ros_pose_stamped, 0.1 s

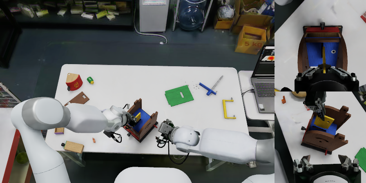R 422 -95 196, 40 29 -87, 87 -41 27, 77. L 495 31 161, 37 -34 -87, 66 75 -1, 6. Camera 48 -13 1338, 46 3 -89, 3 -100 -2
right_pose: {position: {x: 0.4224, y: -0.0950, z: 0.1960}, orientation: {x: -0.801, y: -0.542, z: -0.255, w: 0.006}}
right_gripper: {position: 0.0771}
left_pose: {position: {x: 0.4951, y: 0.0306, z: 0.1607}, orientation: {x: 0.337, y: 0.905, z: -0.097, w: 0.240}}
left_gripper: {position: 0.0058}

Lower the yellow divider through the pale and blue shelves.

right_pose: {position: {x: 0.4223, y: -0.0950, z: 0.1959}, orientation: {x: -0.801, y: -0.542, z: -0.255, w: 0.006}}
right_gripper: {position: 0.0780}
left_pose: {position: {x: 0.4916, y: 0.0276, z: 0.1614}, orientation: {x: 0.336, y: 0.906, z: -0.097, w: 0.239}}
left_gripper: {position: 0.0000}
